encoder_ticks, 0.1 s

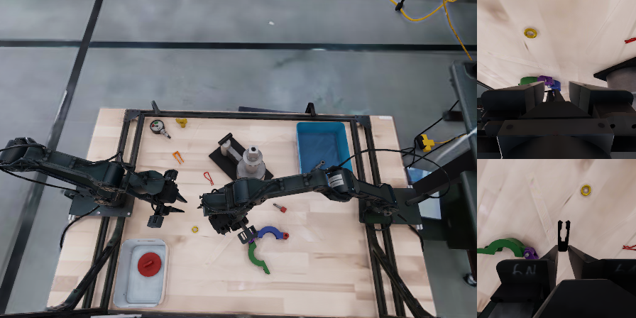R joints 9 139 126 -68 -4 -26, -78 45 76, -9 15 -98, 83 55 1, 15. L joints -7 46 23 -22 1 0, -44 207 113, -13 -69 -72, 99 -17 -1, 27. Camera -297 23 1031, 42 1 -91, 3 -100 1
2152,3627,3482,1277,2004,1757,15,1967,2575,2314,1792,2065,2053,27

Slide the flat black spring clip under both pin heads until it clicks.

2154,3629,3488,1274,2008,1701,0,1967,2575,2314,1792,2065,2053,27
